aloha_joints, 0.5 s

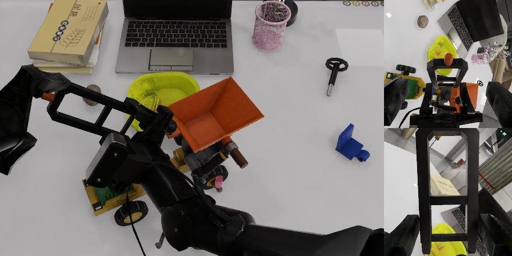R joints 51 104 -61 33 -41 -66, 372 76 198, 83 54 -14, 47 -55 69, 65. L joints -21 73 -71 -1 45 -70, 329 166 294, 72 -28 -63, 41 -56 72, 88. Camera 6 -37 726, 56 -1 -83, -1 -100 0
[-0.361, 1.276, -1.243, -0.015, 0.785, -1.224, 0.99, 0.893, 1.819, -1.056, 0.582, -0.716, -1.156, 0.73]

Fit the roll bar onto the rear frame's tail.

[-0.361, 1.275, -1.242, -0.015, 0.784, -1.224, 0.99, 0.897, 1.846, -1.045, 0.533, -0.811, -1.123, 0.27]
